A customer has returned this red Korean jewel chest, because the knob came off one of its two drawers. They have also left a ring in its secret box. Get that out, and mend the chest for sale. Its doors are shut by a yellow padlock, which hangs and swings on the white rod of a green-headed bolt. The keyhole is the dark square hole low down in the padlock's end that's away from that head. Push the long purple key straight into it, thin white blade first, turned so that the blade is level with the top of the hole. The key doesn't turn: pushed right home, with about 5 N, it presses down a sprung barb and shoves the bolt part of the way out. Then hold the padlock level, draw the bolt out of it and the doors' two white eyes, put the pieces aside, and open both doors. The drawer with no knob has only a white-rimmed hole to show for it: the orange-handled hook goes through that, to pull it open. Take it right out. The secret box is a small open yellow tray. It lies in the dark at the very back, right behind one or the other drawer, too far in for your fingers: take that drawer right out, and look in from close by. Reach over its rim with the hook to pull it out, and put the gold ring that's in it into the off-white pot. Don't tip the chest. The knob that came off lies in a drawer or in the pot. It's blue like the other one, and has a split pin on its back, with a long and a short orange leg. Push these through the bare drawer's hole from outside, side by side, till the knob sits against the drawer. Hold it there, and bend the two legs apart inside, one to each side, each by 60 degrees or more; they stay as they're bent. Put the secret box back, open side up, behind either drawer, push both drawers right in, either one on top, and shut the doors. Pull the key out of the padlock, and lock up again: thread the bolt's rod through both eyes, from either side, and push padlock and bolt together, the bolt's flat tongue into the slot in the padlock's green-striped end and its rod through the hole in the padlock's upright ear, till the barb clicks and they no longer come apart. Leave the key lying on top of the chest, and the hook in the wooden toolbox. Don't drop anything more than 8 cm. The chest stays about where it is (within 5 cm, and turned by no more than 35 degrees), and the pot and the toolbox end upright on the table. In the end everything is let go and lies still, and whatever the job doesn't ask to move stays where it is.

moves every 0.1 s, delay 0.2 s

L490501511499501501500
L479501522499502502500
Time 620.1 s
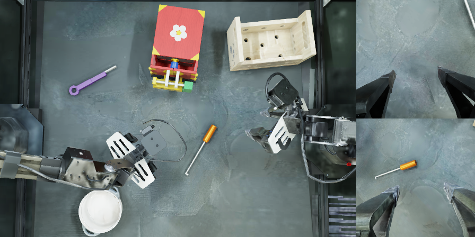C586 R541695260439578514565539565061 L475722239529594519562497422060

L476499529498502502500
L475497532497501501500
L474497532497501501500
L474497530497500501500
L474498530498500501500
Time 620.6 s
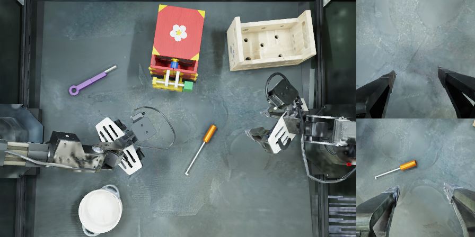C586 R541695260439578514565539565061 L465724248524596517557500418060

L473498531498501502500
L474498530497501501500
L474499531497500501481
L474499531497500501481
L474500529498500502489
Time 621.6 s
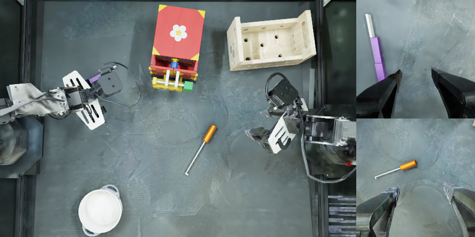C586 R541695260439578514565539565061 L441724274516598510549501413042

L488499514
L488499515499499501500
L489500513
L491499510
L494499509
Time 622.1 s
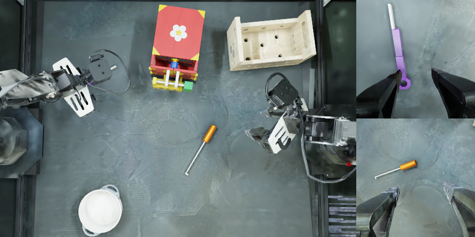C586 R541695260439578514565539565061 L434724281514599508548500412042

L494499508499499500500
L495499507
L495499508
L496499508
L497499506
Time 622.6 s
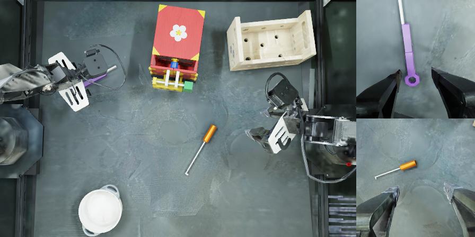C586 R541695260439578514565539565061 L431725284513599507547500412042

L499499504
L500499502
hold
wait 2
L501499502
L501499502
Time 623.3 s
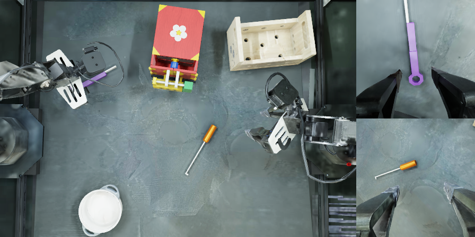C586 R541695260439578514565539565061 L430725285513599507548500412042

hold
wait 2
L499508500
L498515500500499501500
L496518498
L495517497
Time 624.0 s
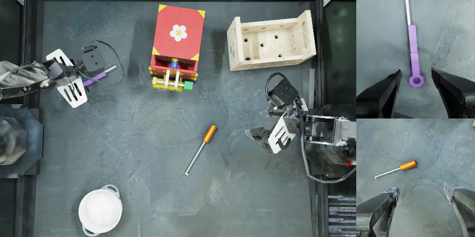C586 R541695260439578514565539565061 L431726286514599507548500413042

L496516497
L495516497
L495514497498499502500
L495513497
L496512497
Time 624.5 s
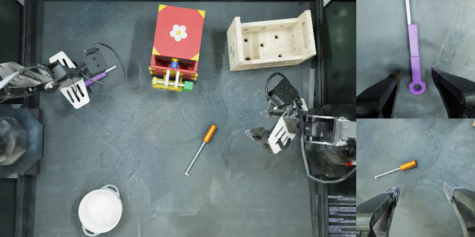C586 R541695260439578514565539565061 L430731286514599507549500413042

L496512496
L496511496
L496509496
L496506496
L496505496
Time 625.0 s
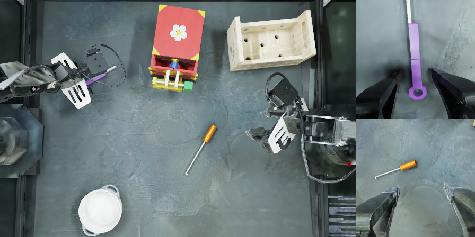C586 R541695260439578514565539565061 L430734286513599507550499413042

L496504497
L496504497
L496504497
L497503498
L499502499
hold
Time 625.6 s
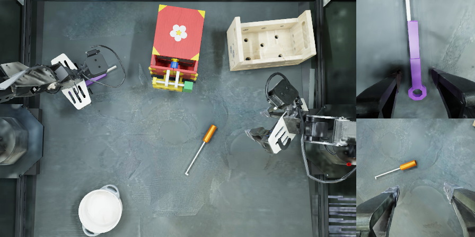C586 R541695260439578514565539565061 L430735286512599506550499413042

hold
hold
L500500499500500500460
L500500499500500500460
L500500499500500500473
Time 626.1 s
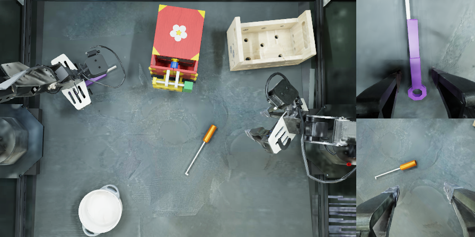C586 R541695260439578514565539565061 L429735285512599506550499413034

L500500500500500500487
L500500500500500500487
L500500499500500500487
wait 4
R492502511502493499500 L500486500502501500490
R484505521504485498500 L502472501503501500490
R478504533504484500500 L504470502508503501490
R474501535504485502500 L508474505513505502490
